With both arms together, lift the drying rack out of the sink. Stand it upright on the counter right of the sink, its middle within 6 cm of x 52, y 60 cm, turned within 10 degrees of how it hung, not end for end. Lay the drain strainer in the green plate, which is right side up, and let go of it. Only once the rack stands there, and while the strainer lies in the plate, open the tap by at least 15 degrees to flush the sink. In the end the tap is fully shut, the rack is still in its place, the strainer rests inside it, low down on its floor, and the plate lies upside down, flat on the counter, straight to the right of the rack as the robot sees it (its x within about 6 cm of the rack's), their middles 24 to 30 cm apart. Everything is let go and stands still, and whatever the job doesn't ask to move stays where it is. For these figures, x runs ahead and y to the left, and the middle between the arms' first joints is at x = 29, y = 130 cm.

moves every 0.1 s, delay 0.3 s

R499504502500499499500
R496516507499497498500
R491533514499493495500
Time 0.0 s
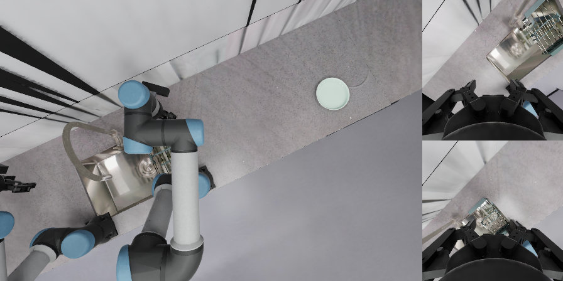C585 R444709291500600500596500472085 L309712226501600496596498471085

R485553519498489492500
R479569519498485490500
R473582515498483488500
R469591507498480487500
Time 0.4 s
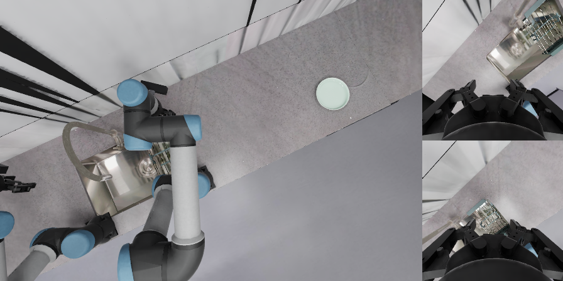C585 R440722297507600500598493481085 L309712226501600496596498471085

R467596496499479486500
R468597485500478485500
R472593474501479485500
R478586467502479486500
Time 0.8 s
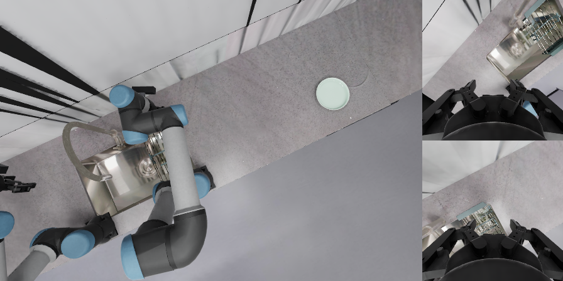C585 R429753300523597502597477505085 L309712226501600496596498471085

R486576462502481487500
R492564461502482489500
R497550464502485490500
R500536471502488493500
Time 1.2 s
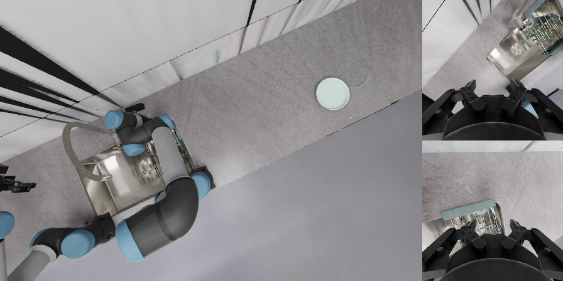C585 R421783289537592513588461528085 L309712226501600496596498471085

R502523480501493495500
R503511489500497498500
R502504495
R502502497
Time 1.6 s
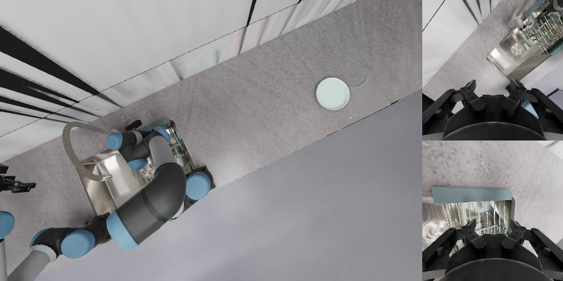C585 R420794280542589521580453538085 L309712226501600496596498471085

R502502497
R502502497
R501502497
R501501498
hold
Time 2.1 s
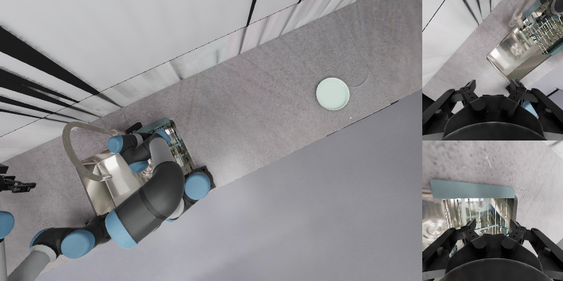C585 R421795280542588521580453538085 L309712226501600496596498471085

hold
hold
hold
L502504501
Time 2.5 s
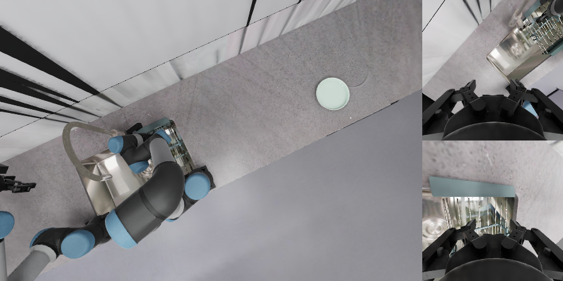C585 R421795279542588520580453538085 L309713226501600496596498471085

L509513505499500500500
L520528509497499501500
L532543512496498502500
L542557511495498503500
L549568507494498504500
L553576500494498506500
L554580491494498507500
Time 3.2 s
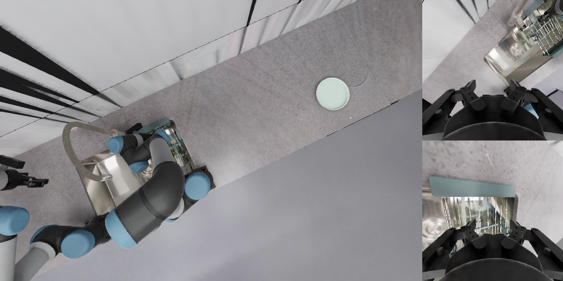C585 R421795279542588520580453538085 L321728230498600492596499473085

L552582482495498508500
L547583472496498509500
L539580465497497510500
L529575460499498511500
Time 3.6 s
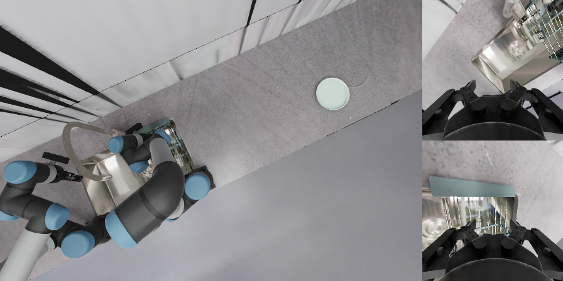C585 R421795279542588520580453538085 L338753227492599486597505475085

L519567459500498511500
L510559461501499510500
L502549465501499509500
L497539471502499507500
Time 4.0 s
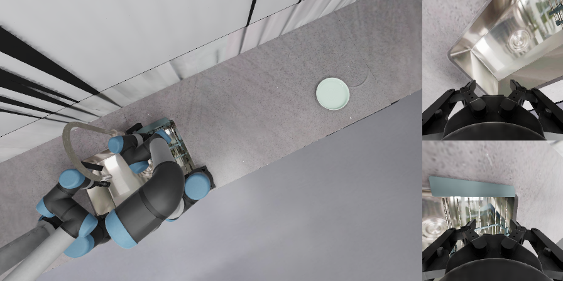C585 R421795279542588520580453538085 L350780214480597484596517478085

L494528478502500506500
L495517487501500504500
L497508494
L498503498
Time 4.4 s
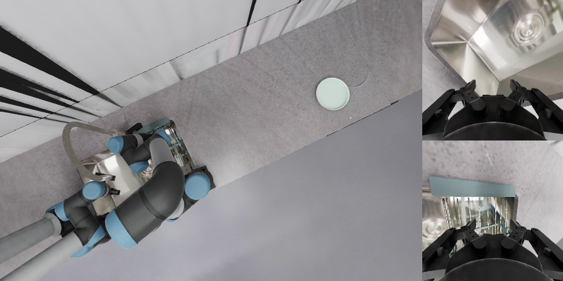C585 R421795279542588520580453538085 L350795203471595486594526479085

L498501499
L498501499
hold
hold
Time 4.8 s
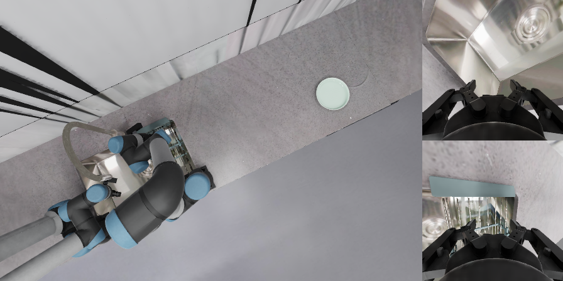C585 R421795279542588520580453538085 L349797202469594486594528479085

hold
L501500501501499500500
L506500506504498500500
L514500514508496501500
L522500522512494501500
L531500528516492501500
L539499531519491499500
L547498533521489498500
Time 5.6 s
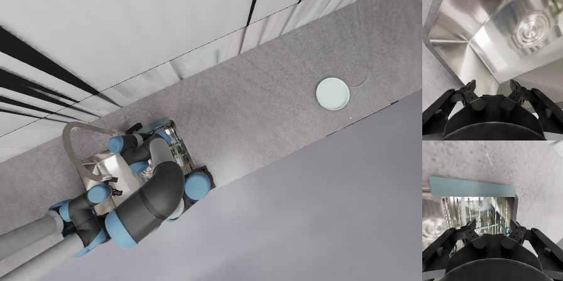C585 R421795279542588520580453538085 L353797206469595492594530486085

L553497532523488495500
L559497531524486493500
L563496527524486490500
L565495523522486488500
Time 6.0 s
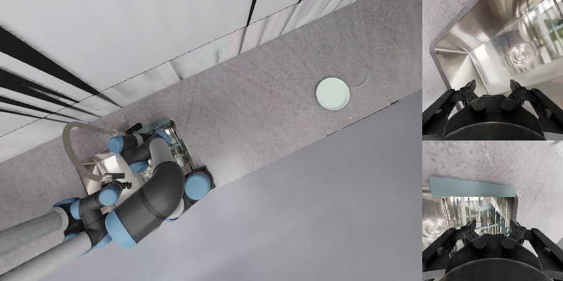C585 R421795279542588520580453538085 L369797217471595512596529506085

L565494517521487486500
L563494513519488485500
L559494508517488484500
L553495504514490485500
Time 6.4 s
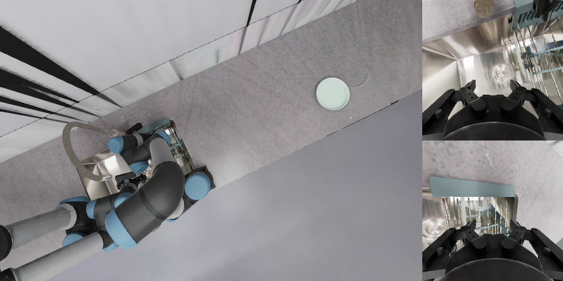C585 R421795279542588520580453538085 L394795226481591537595507531085

L544495501511492486500
L534496500507494489500
L522497500504496493500
L511499499502498497500
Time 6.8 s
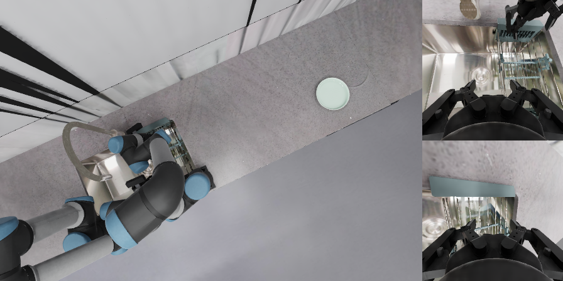C585 R421795279542588520580453538085 L410794227491586550590486541085

L504499500
L502499500
L502499500
L502499500
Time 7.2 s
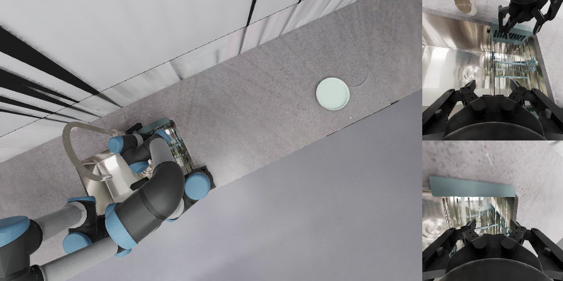C585 R421795279542588520580453538085 L415793227494585553588479543085

L502499500
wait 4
L500504502
L500513507
L498524512
L495532516
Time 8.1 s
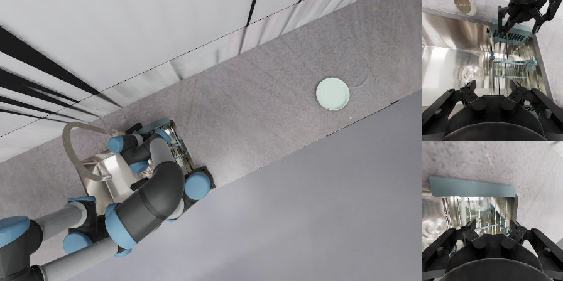C585 R421795279542588520580453538085 L415794228494585553588479543085

L493531515
L493523511
L494512505
L496505501
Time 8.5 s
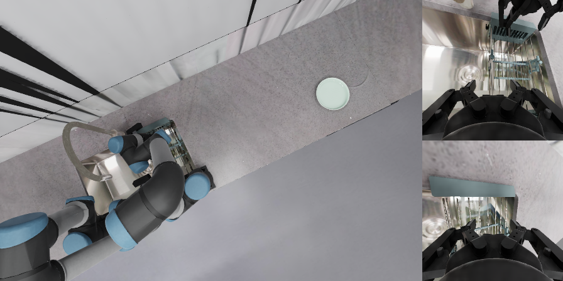C585 R421795279542588520580453538085 L415803232495585553588478543085

L497502500
L497501500
L497501500
L497501500
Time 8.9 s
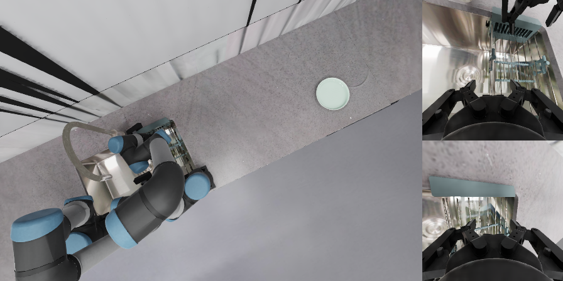C585 R421795279542588520580453538085 L414805233495585553588479543085

L498501500
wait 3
R500500501500500500460 L500500500500501500460
R500500501500500500460 L500500500500501500460
R500500500500500500463 L500500500500501500460
R499500500500500500478 L500501500500500500460
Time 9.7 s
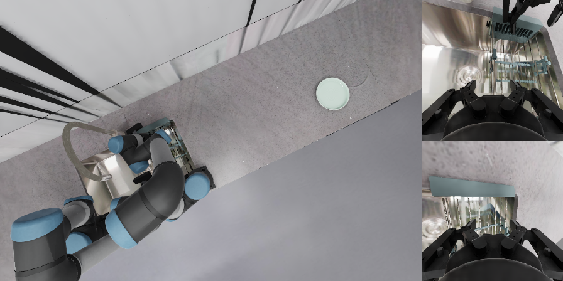C585 R421795279542588520580453538082 L414805234494585553588479543083

R499500500500500500493 L500501500500500500460
L500500500500500500460
L500499500500500500473
L500499500500500500488
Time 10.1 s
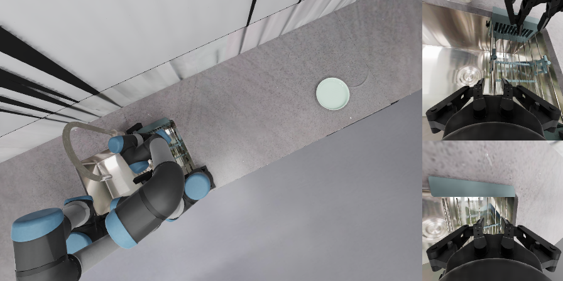C585 R421795279542588520580453538045 L414806233495585553588479542027

L500500500500500500495
L500500500500500500495
L500500500500500500495
hold
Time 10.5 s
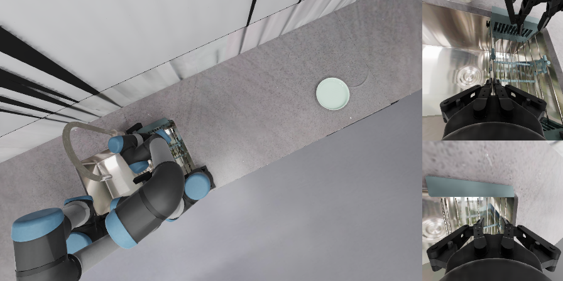C585 R421795279542588520580453538045 L414806233495585553588479542005

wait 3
R502503498 L498497497
R504505496 L496495495
R506510498 L492495492
R507513501 L489498492
R508515503 L487499491
R509515503 L487499492
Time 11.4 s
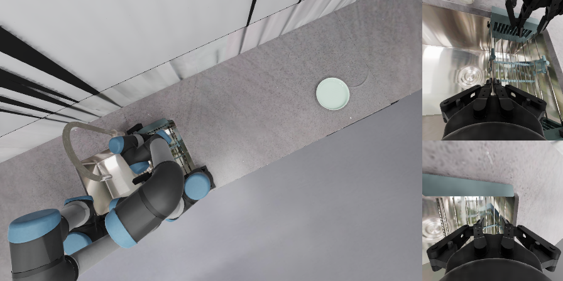C585 R421796279542588520580453538045 L412804232494585553588479543005

R509515503 L488499492
R510516503 L487499492
R510515503 L487499492
R509514502 L488499492
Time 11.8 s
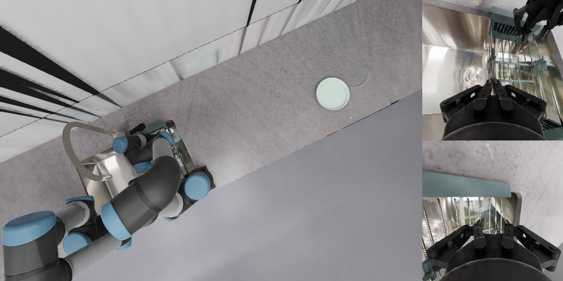C585 R424802280542588520580453538045 L406805229494585553588480543005

R508512502500500499493 L491499494
R507510501500500499493 L493499495
R506506501500500499460 L496498497
R504503500500501500462 L499499498
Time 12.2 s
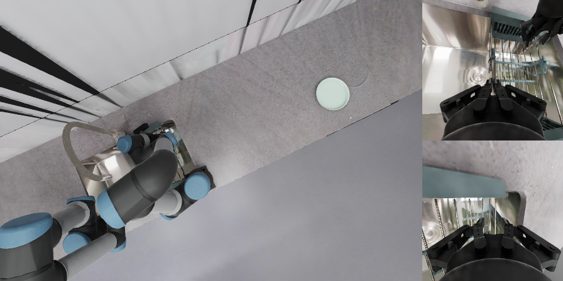C585 R426807281542588521580453538041 L401805226494585553588480543005

R503501500500501500464 L502499500
R502501499500501500480
R502500500500500499495
R502500500500500500495
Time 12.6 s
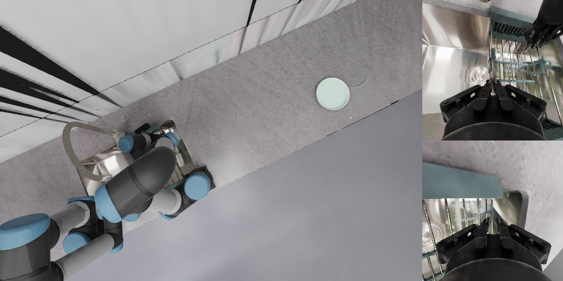C585 R427808281542588520580453538005 L401804226494585553588479543005

R502500500500500500495
hold
hold
hold
hold
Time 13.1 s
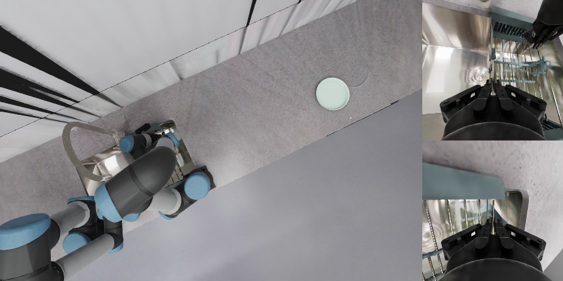C585 R427808281542588520580453538005 L401804226494585553588479542005

R501494500 L500497500
R501488500 L500494500
R500470500 L500475500
R500456500 L501459500
R500446501 L501446500
R500446501 L501446500
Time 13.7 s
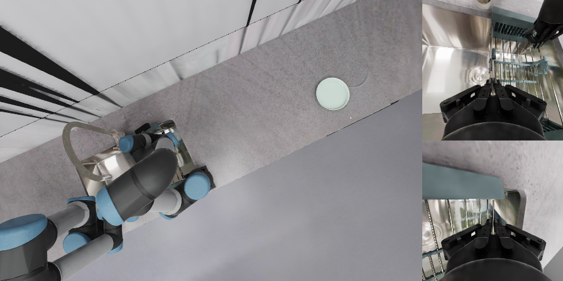C585 R427805281543588520580453538005 L401802226494585553588480542005

R499454501 L501454500
R499462502 L501463501
R499479502 L501481501
R499490501 L501491501
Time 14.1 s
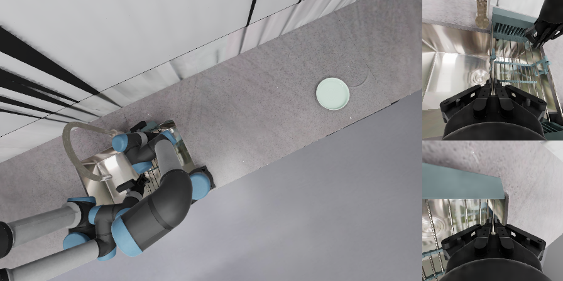C585 R428786281543588520580453538005 L401783226494585553588479542005

R499498501
R499498501
R500498501
R500498501
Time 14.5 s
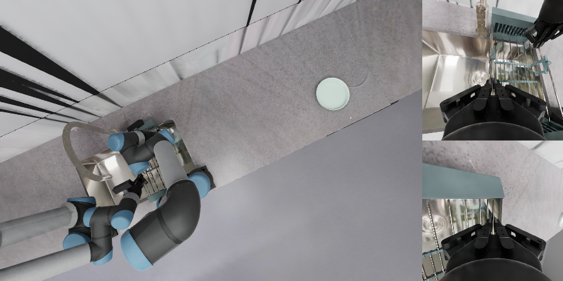C585 R427781281543588520580453538005 L401778226494585553588479542005

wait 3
R499499505 L498499505501501498495
R498499510499501501495 L496499511502502496495
R498499511 L495499512502502496495
R498500511499502502495 L495500513502501496495
R498500511499502502495 L495500513502501496495
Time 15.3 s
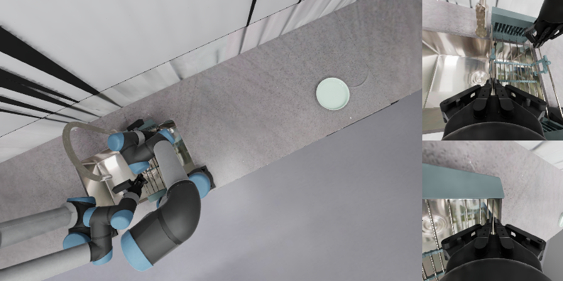C585 R427781282542588520580453538005 L401778227497584554588477541005

R498500513499502502495 L494501516502502495495
R498501513498502502495 L494500516502503495495
R498501513499502502495 L493500516502502495495
R497502513498502502495 L493500516503502495495
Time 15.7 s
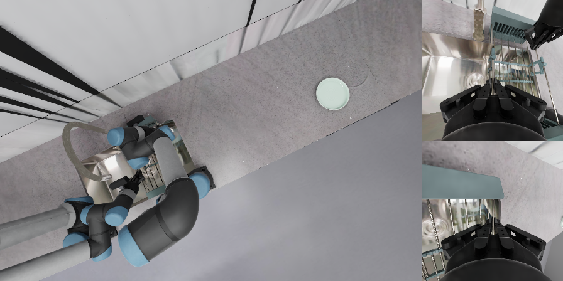C585 R427780287541589519582455536005 L399777232503583556587471539005

R497501513499502502495 L493501515503502496495
R498502508 L495501510502502497495
R499501508499501501495 L496501510501501497495
R499501510498501501495 L497501512501501496495
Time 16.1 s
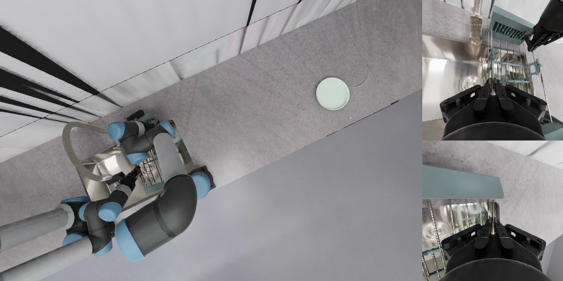C585 R426780292539590517584457534005 L397777238510581558586463536005

R499501514498502502495 L496501516502502495495
R499502513498502503495 L496501516503502494495
R499502513499502503495 L496501516503502494495
R499502513498502502495 L496501516502502495495
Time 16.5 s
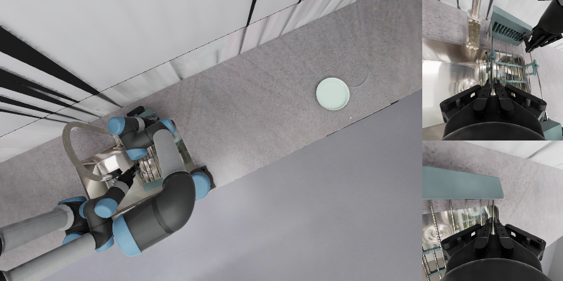C585 R426779297538591515585459533005 L396777244516578560584457533005

R499502511 L496500514502502496495
R504502510498501502495 L503500512502501495495
R508502510 L509500511502500494495
R512502510499499503495 L513501511502499494495
